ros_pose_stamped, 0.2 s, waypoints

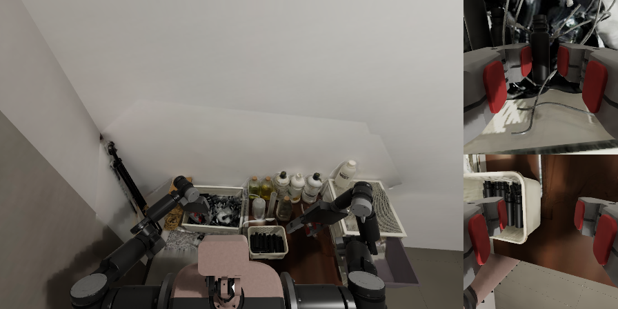R 355 -334 154, 4 37 -93, 0 -93 -37, 95. L 489 161 7, 5 -14 -99, -24 -96 13, 41. Camera -126 -27 1223, 69 2 -73, 0 -100 -2
right_pose: {position: {x: 0.3552, y: -0.3339, z: 0.1537}, orientation: {x: -0.982, y: 0.006, z: -0.020, w: 0.188}}
right_gripper: {position: 0.0949}
left_pose: {position: {x: 0.4886, y: 0.1611, z: 0.0072}, orientation: {x: 0.990, y: -0.119, z: 0.032, w: 0.068}}
left_gripper: {position: 0.0406}

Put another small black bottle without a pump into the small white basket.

right_pose: {position: {x: 0.3533, y: -0.3351, z: 0.1521}, orientation: {x: -0.982, y: 0.004, z: -0.017, w: 0.186}}
right_gripper: {position: 0.0947}
left_pose: {position: {x: 0.4886, y: 0.1611, z: 0.0070}, orientation: {x: 0.990, y: -0.119, z: 0.032, w: 0.068}}
left_gripper: {position: 0.0403}
